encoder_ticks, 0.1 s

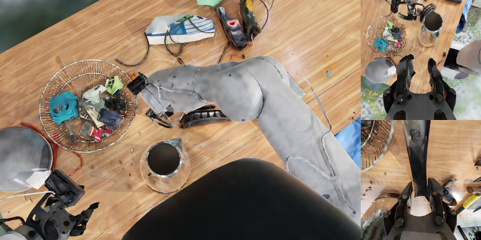R joints 9 -90 -70 -60 69 16 28, 489 -142 57, 13 -2 -99, 18 -98 4, 37. L joints -3 -4 3 -133 9 -24 -40, 313 158 357, 22 -63 -75, -95 -32 0, 34. Camera 177 -7 1089, 23 -15 -96, -55 -84 0
2153,1026,1256,1364,2829,2229,2369,37,2013,2002,2082,531,2150,1774,1593,34

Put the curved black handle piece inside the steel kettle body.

2269,1077,1242,1219,2746,2115,2314,0,2013,2002,2082,531,2150,1774,1593,35
